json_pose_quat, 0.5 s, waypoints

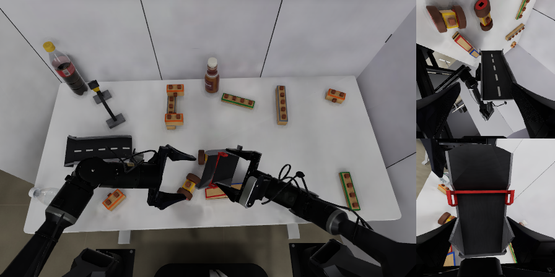R 233 -38 180, 50 84 -19, 76 -33 55, 92. L 193 68 229, 11 -84 -53, 76 -27 59, 99. Camera 2 13 852, 43 -1 -90, -2 -100 0
{"right": {"position": [0.233, -0.038, 0.180], "rotation": [0.137, -0.527, -0.561, -0.623], "gripper": 0.092}, "left": {"position": [0.193, 0.068, 0.229], "rotation": [0.458, 0.782, 0.392, -0.158], "gripper": 0.099}}

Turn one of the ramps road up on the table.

{"right": {"position": [0.196, -0.029, 0.189], "rotation": [0.204, -0.495, -0.556, -0.636], "gripper": 0.080}, "left": {"position": [0.174, 0.050, 0.246], "rotation": [0.465, 0.757, 0.398, -0.230]}}
